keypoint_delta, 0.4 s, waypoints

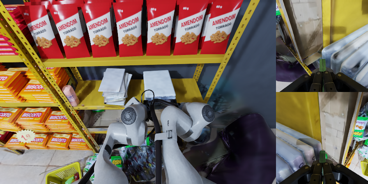R 169 733 496, -28 76 59, -1 61 -79, 0. L 47 730 490, 30 76 58, 0 -61 79, 0. Camera 752, -3 75 66, 100 3 0

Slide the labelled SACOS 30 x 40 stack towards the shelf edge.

R504501522500496505500502498 L504502524499496505499501498
